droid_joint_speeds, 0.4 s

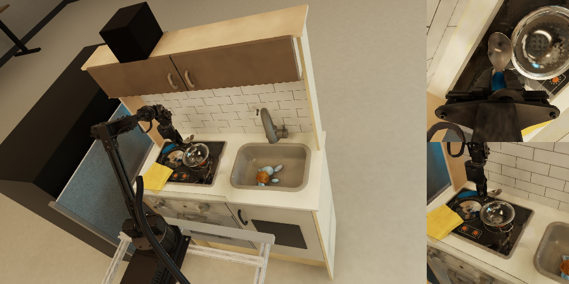R joints 17 33 1 2 54 -110, 363 107 130, -1 0 -100, -82 -57 1, 18. Camera -192 -502 840, 55 46 -70, 30 -89 -35

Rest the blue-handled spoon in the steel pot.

[-0.40, -0.24, 0.51, 0.02, -0.26, -0.41, 1.00]
